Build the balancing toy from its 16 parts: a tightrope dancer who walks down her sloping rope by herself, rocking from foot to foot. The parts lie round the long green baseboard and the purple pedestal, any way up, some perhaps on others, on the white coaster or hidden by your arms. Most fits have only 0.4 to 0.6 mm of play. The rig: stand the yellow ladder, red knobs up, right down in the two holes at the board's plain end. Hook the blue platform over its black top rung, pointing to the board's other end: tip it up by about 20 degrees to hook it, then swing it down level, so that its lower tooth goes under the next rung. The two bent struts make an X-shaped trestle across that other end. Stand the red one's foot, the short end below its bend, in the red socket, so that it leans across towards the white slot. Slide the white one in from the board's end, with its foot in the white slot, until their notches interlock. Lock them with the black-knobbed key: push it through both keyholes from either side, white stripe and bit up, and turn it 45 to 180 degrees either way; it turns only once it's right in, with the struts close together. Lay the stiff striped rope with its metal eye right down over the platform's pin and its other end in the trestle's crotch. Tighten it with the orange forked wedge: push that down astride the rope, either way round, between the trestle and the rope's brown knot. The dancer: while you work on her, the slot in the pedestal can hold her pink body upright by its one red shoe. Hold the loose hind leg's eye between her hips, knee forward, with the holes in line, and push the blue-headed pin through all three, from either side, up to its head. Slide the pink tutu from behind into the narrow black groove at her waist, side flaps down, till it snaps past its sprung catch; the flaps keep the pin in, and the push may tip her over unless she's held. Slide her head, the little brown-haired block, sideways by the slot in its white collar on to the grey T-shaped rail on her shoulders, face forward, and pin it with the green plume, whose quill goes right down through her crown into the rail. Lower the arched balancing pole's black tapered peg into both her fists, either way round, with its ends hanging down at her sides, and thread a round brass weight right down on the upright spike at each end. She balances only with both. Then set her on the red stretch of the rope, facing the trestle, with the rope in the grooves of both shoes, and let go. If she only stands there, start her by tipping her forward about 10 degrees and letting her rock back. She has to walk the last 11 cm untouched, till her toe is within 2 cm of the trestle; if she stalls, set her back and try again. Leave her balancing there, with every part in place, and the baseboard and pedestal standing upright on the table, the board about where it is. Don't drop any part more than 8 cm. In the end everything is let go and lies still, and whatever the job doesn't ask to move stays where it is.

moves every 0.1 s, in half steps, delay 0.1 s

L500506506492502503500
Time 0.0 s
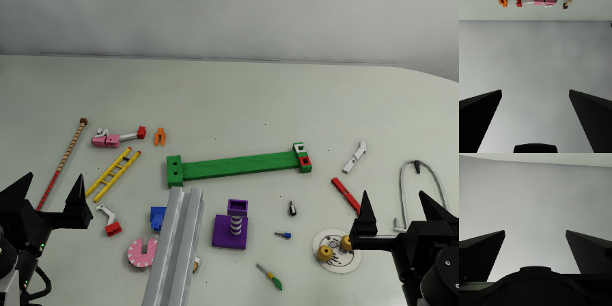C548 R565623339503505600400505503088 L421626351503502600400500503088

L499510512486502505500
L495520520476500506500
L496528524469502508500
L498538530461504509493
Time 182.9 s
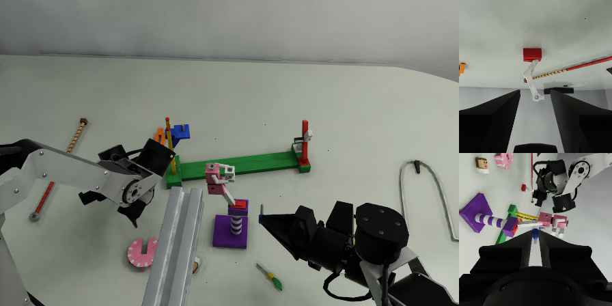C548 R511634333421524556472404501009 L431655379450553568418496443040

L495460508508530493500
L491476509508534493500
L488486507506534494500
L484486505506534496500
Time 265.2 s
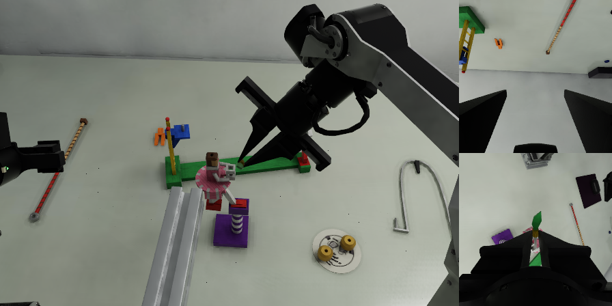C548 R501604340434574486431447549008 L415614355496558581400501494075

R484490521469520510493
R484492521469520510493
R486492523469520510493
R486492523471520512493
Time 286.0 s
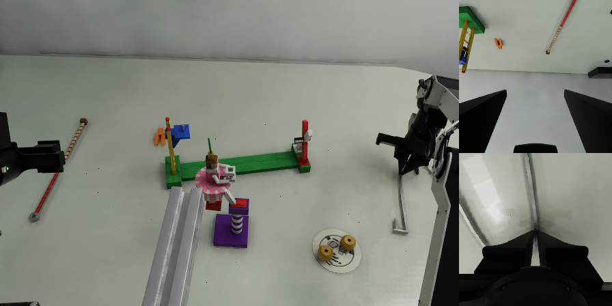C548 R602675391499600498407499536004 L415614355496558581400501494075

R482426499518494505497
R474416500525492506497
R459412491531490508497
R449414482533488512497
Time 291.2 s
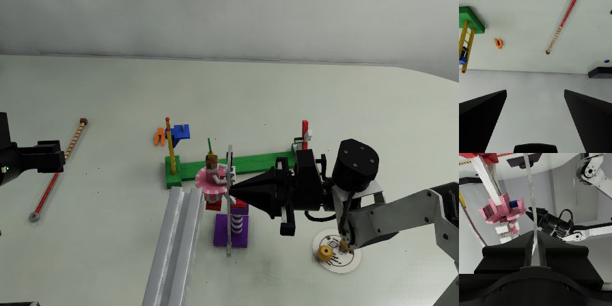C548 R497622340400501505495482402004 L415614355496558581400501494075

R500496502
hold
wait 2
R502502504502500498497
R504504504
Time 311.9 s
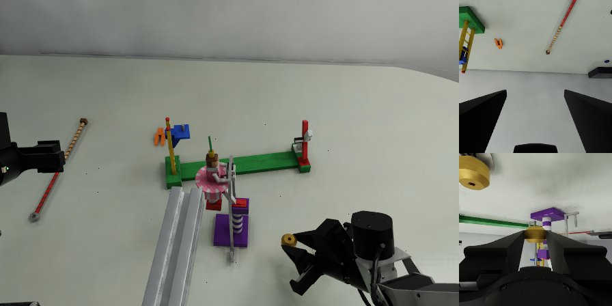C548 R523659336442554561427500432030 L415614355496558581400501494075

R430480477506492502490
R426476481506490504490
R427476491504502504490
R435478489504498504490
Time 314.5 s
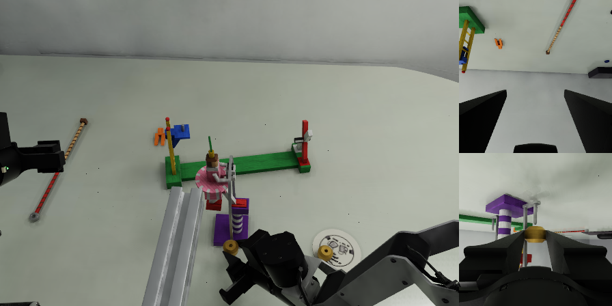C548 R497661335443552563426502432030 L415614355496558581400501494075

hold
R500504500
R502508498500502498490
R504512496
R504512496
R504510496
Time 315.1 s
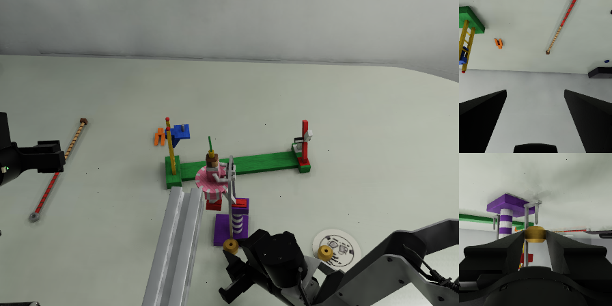C548 R498662335444552564426502433030 L415614355496558581400501494075

R504508496
R504508498
R504508500
R506508500
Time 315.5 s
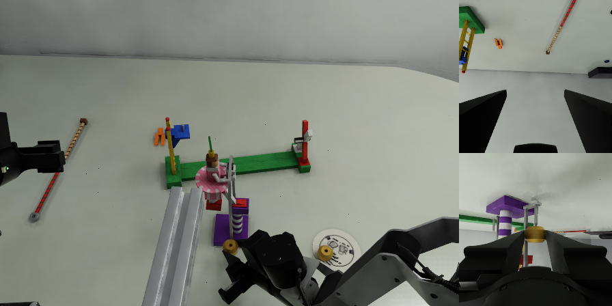C548 R497662335444552564426502433030 L415614355496558581400501494075

R506508498
R506508496
R504510494
R503510492
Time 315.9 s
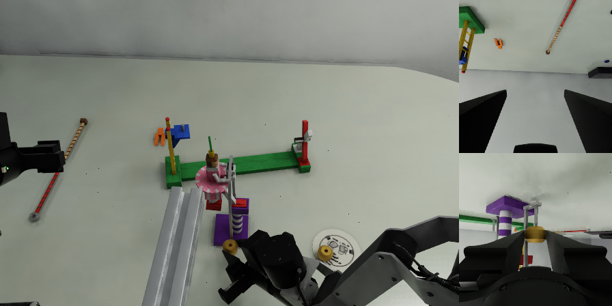C548 R497662335443551565426502433030 L415614355496558581400501494075

R503510492
R504510496
R504510498
R506510500
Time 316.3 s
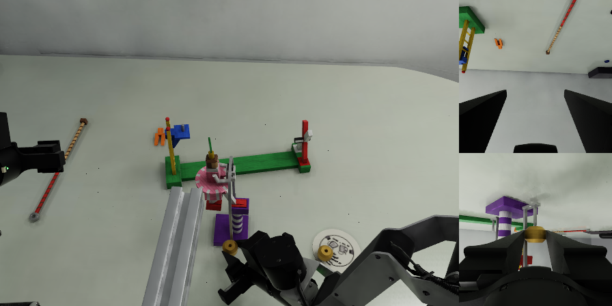C548 R497663335444551565426502433030 L415614355496558581400501494075

R506508500
R506508498
R506508496
R506510494
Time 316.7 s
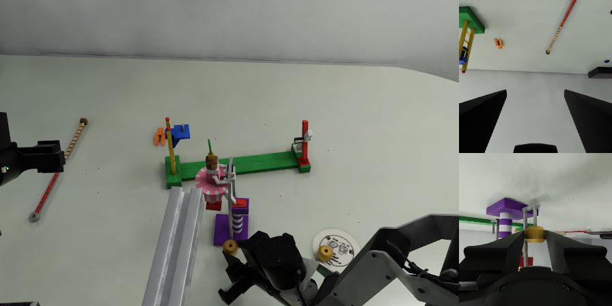C548 R497663335444551565425502433030 L415614355496558581400501494075

R503510492
R504510494
R504510498
R504508498
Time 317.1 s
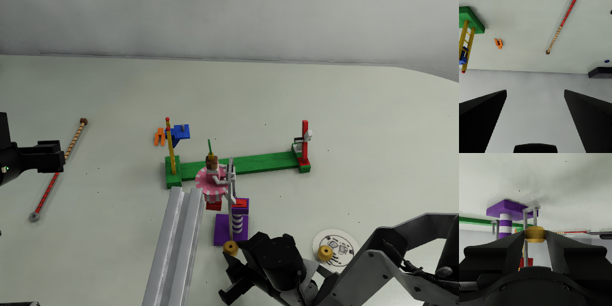C548 R497664335444551565425502433030 L415614355496558581400501494075

R506508498
R504506496
R504506496
R504506496
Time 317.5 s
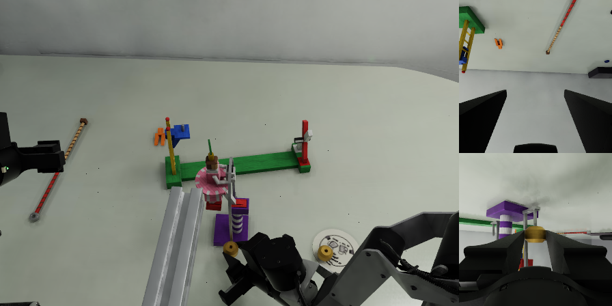C548 R498664335444552565425502433030 L415614355496558581400501494075

R504506496
R504504498
hold
hold
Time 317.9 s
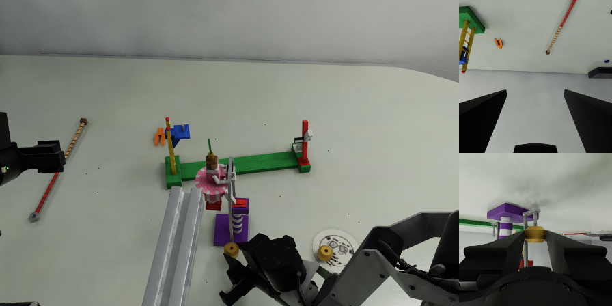C548 R498665335444552564425502433030 L415614355496558581400501494075

hold
R500506498
R500510498502500498490
R502512500
R504514500
R502512500
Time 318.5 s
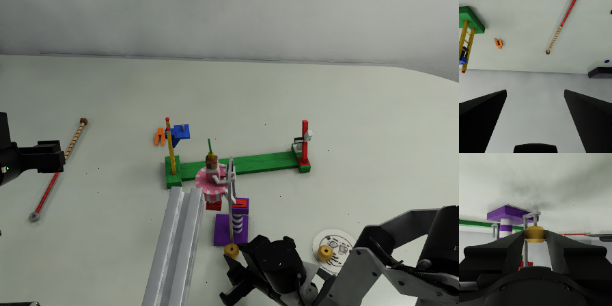C548 R498666335444552565426503433030 L415614355496558581400501494075

R502512500
R502512500
R502512498
R500512498
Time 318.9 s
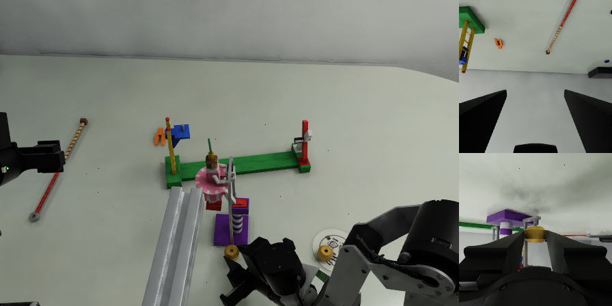C548 R498668335444552565426503433030 L415614355496558581400501494075

R502512500
R502512500
R502512502
R502512502
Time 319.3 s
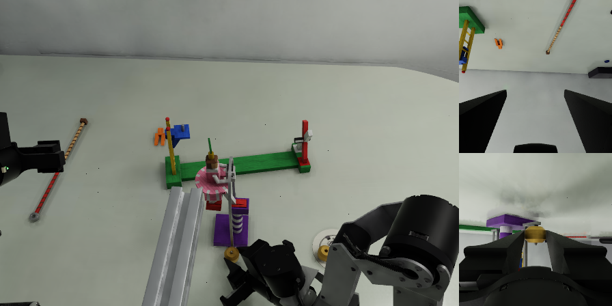C548 R498670335444552565426503433030 L415614355496558581400501494075

R502512500
R502510500
R502510498
R504508498
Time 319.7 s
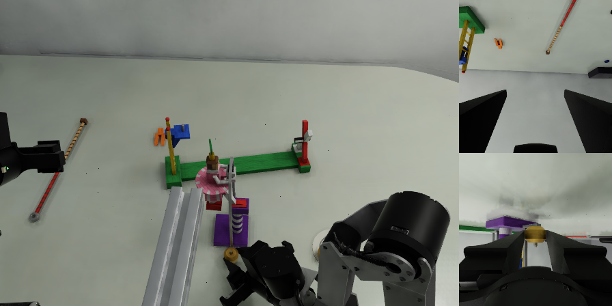C548 R498670335443550565426503433030 L415614355496558581400501494075

R504508498
R504508498
R504508498
R502506498
R502506498
R502506498
R504506498
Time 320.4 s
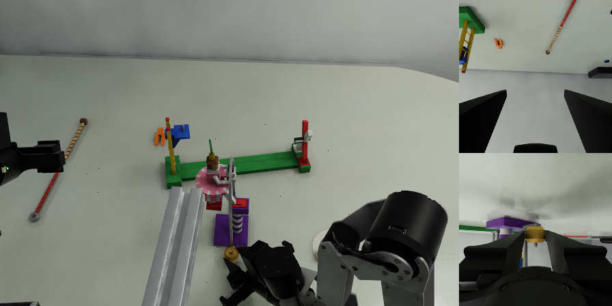C548 R498670335444551566425503434030 L415614355496558581400501494075

R504506498
R504504498
R502504498
R502504498
R500500500500500500514
R500496502500502502512
R498496502500502502509
R490484507505500508500
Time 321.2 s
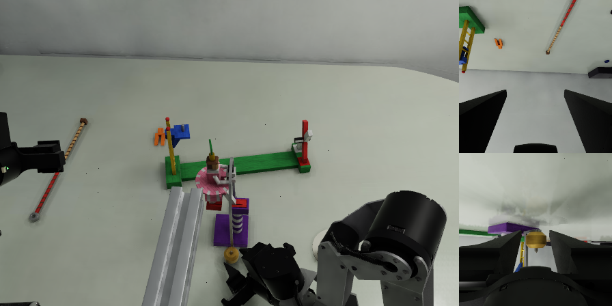C548 R499672334446554564425504434040 L415614355496558581400501494075

R490482507505500508500
R490482507505500508500
R490482507507500508500
R490482507507500508500
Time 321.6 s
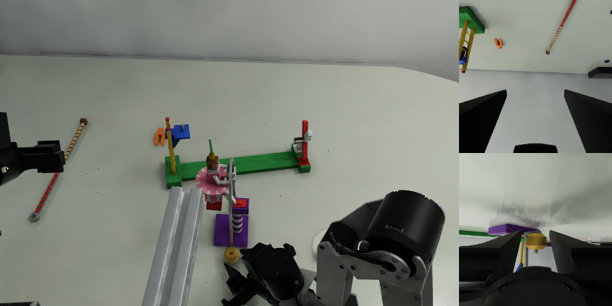C548 R499672335445553565425504434040 L415614355496558581400501494075

R494488504
R496492504
R498494502
R498496502
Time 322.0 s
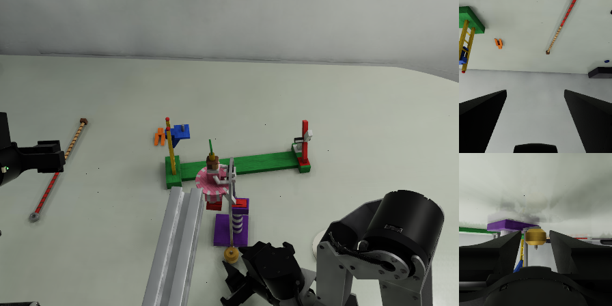C548 R498671335444551565425503434040 L415614355496558581400501494075

hold
hold
hold
R505492492
R513484483
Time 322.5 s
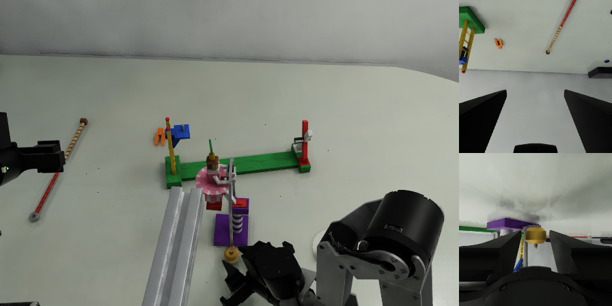C548 R498670335444550566425503434040 L415614355496558581400501494075

R520480476498502500500
R526476474496504500500
R527476480492506501500
R529478486490508501500
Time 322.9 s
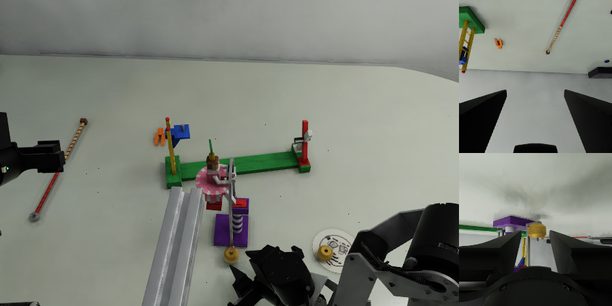C548 R503668330447555565424502435040 L415614355496558581400501494075

R528480498484512501500
R526484504480516501500
R525482512476520502500
R521480516476520502500
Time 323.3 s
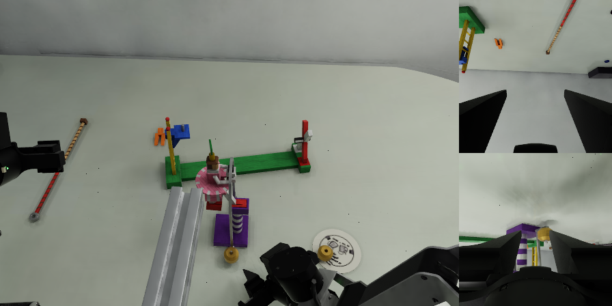C548 R510668329455567560418495443040 L415614355496558581400501494075

R525480518474522502500
R529482518472524500500
R534484520472524500500
R532484520472524500500
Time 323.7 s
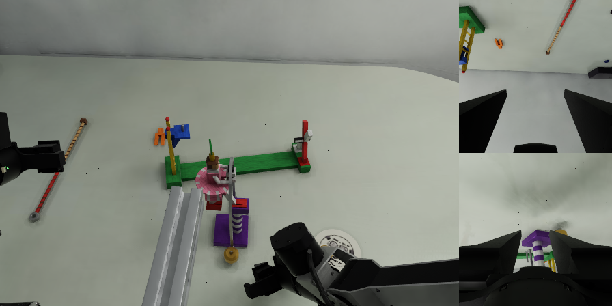C548 R516667330464579550411487457040 L415614355496558581400501494075

R536488519470526498500
R535490517468526496500
R537492517468526496500
R537494515468524496500
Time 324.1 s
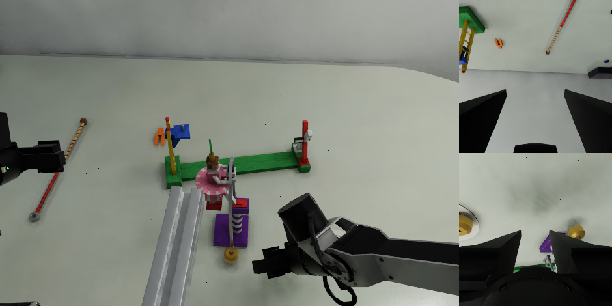C548 R523666332473590536405482475040 L415614355496558581400501494075

R539496515468526494500
R539496515468526494500
R537496515466526496500
R539498513466526496500
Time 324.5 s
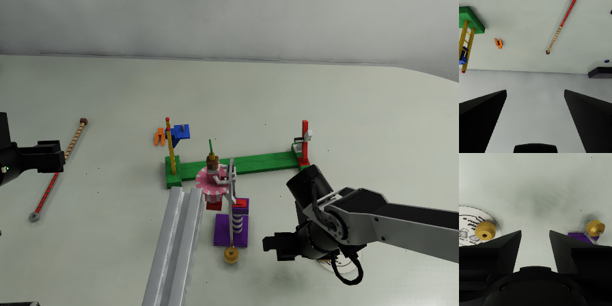C548 R530665333481597518402482493040 L415614355496558581400501494075

R539500515466526494500
R539500513466526494500
R537500513466526494500
R537500511466526494500
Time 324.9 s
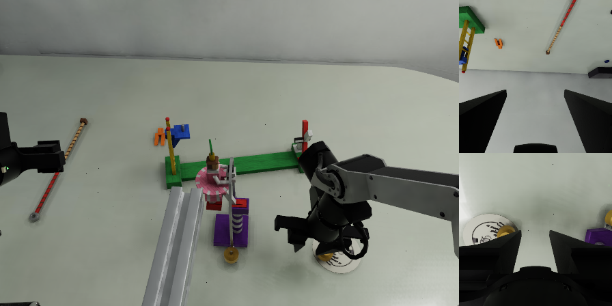C548 R537665334486599498402487512040 L415614355496558581400501494075

R537500511466524494500
R535500511468522496500
R523502510478518498500
R519506509482514497500
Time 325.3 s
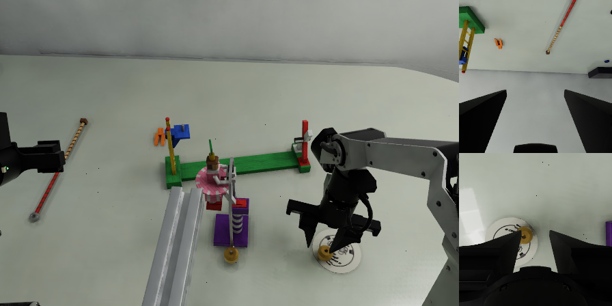C548 R543664336488597480404493527040 L415614355496558581400501494075

R516506503484512499500
R516506505484512499500
R512504503488510499500
R508508503490508499500
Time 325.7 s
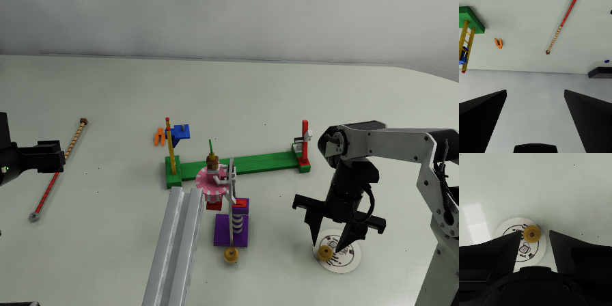C548 R545665336488595472406497533040 L415614355496558581400501494075

R508510501490508499500
R508512501490508499500
R504506502494506500500
hold
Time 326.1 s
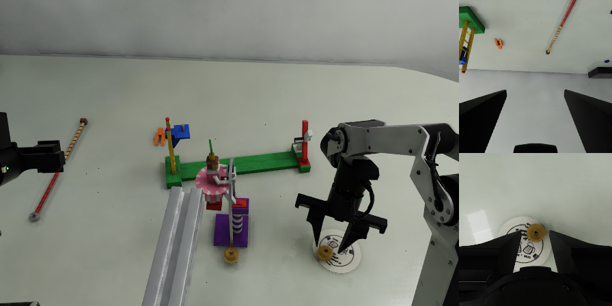C548 R547667336487594468407500536040 L415614355496558581400501494075

hold
hold
hold
hold
hold
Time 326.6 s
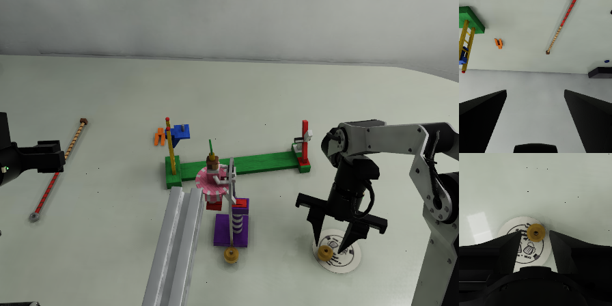C548 R547667337487594468407500537040 L415614355496558581400501494075

hold
R500510500
R500520500500504500500
R500518498
R500518494
R500518496
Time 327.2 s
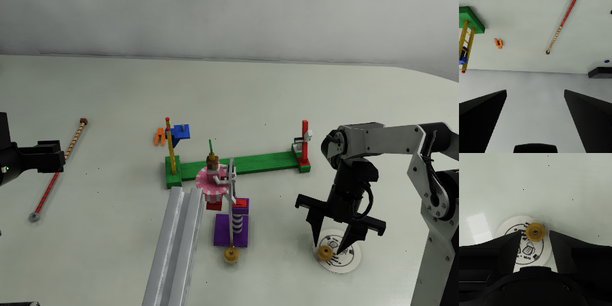C548 R546669337486594468408500539040 L415614355496558581400501494075

R500520496
R500518496
R500518496
R500518496
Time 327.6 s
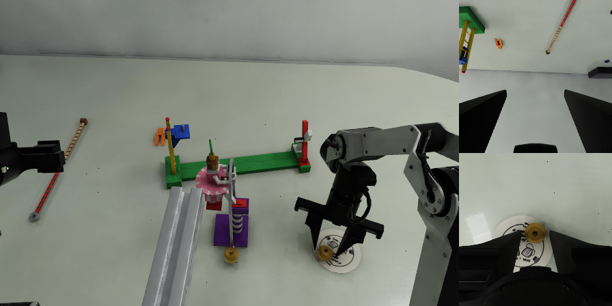C548 R546672337486594468408499539040 L415614355496558581400501494075

R500514494
R500508494498502500460
R500504496500502500460
R500502498500500500471
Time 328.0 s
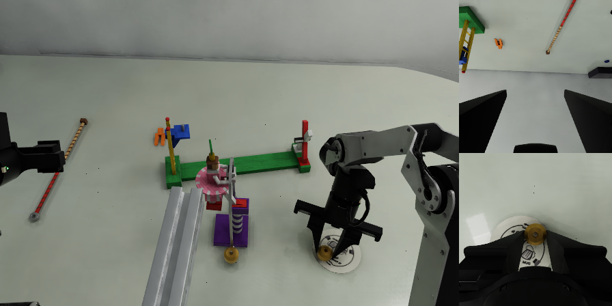C548 R546674337486594468408500539030 L415614355496558581400501494075

R500502498500500500471
R500502498500500500471
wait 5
R500490498
R500478500
R495466508
R487456521
R471452546506502500490
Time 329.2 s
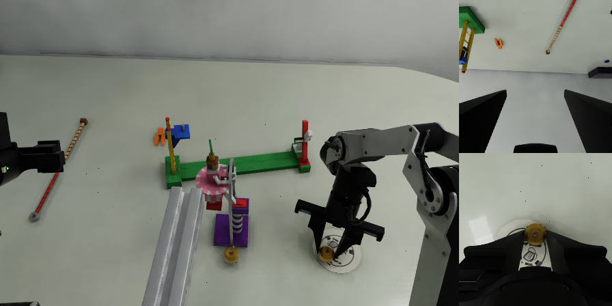C548 R546670337486593466409501540030 L415614355496558581400501494075

R460452559506504500490
R469468544
R467480543504500500490
R457480547502504498490
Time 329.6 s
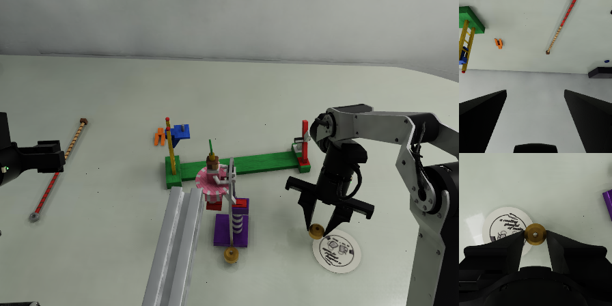C548 R541664345486594469410501544030 L415614355496558581400501494075

R446476560504502500490
R440478557504502500490
R436482555504502500490
R434484551504502500490
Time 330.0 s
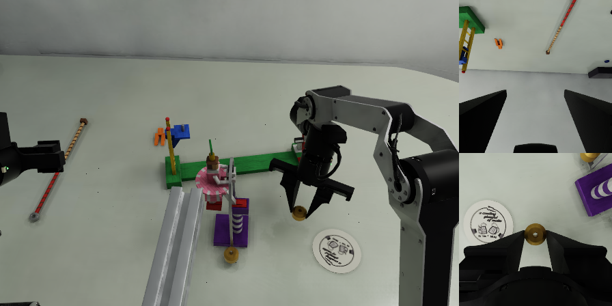C548 R531661355485595471412501547030 L415614355496558581400501494075

R454488535
R450488530502500500490
R440486530502504500490
R427484539504502502490
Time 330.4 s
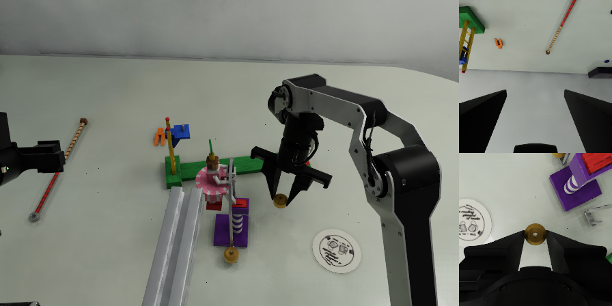C548 R521660362485595472414501551030 L415614355496558581400501494075

R448488524
R449494520502500502490
R449494516502504500490
R447492518
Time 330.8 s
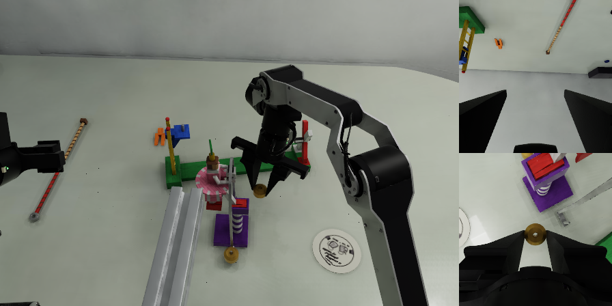C548 R512659367484595474415500553030 L415614355496558581400501494075

R455492511502500500490
R463496509
R470496506502500502490
R474496504
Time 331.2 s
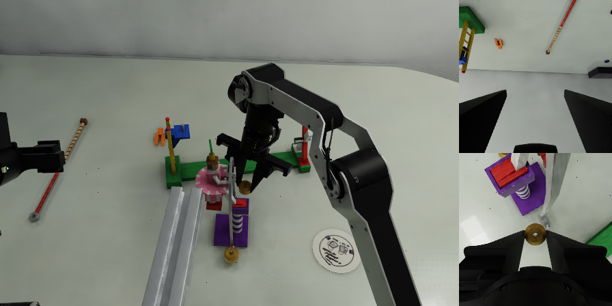C548 R505660368484595475416500554030 L415614355496558581400501494075

R478496504
R480494503500502502490
R484492503
R488496503
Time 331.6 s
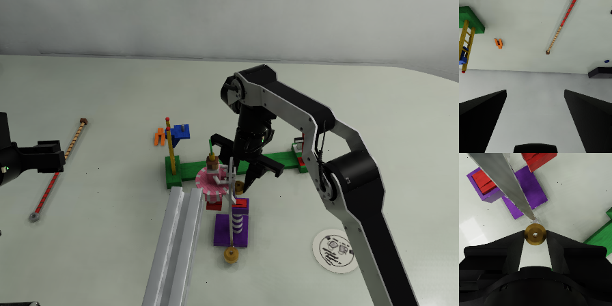C548 R502661369483595474416500555030 L415614355496558581400501494075

R488500503
R488500503
R490496503
R494492502
